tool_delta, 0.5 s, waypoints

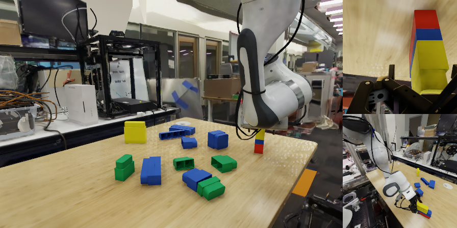R 354 237 740, 29 79 55, -89 2 45, 83. Camera 316, 0 21 98, 100 1 0

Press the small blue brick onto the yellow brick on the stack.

R497501498499500501505
